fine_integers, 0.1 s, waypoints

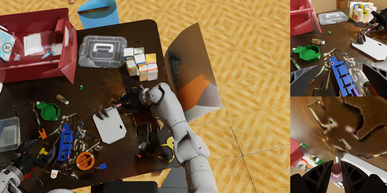R 490 114 51, 0 79 -62, -78 -38 -49, 14. L 255 412 177, 75 -31 -58, -36 -93 2, 90. Camera 69 -40 1194, 38 2 -92, 1 -100 -1
49010,11401,5065,-20542,9916,4838,1432,25461,41244,17747,25920,-4722,13271,8980

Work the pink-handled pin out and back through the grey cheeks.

49008,11611,5334,-20532,9853,4715,0,25461,41244,17747,25920,-4722,13271,8980
